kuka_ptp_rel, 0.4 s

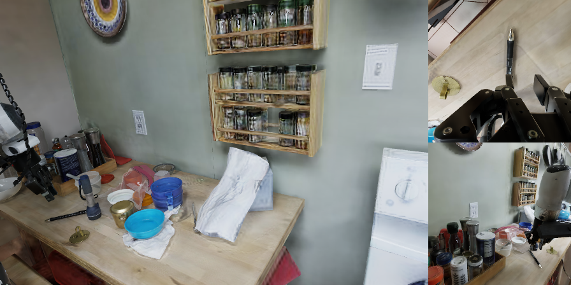R joints 14 -4 36 -153 -28 146 113, 291 278 88, 20 -21 -96, 65 76 -3, 32. Camera -57 -631 517, 77 54 -34, 55 -83 -8

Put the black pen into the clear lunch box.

PTP_REL {A1 0.36, A2 2.50, A3 -0.27, A4 0.07, A5 -6.55, A6 0.15, A7 7.03}
GRIP(32.1)
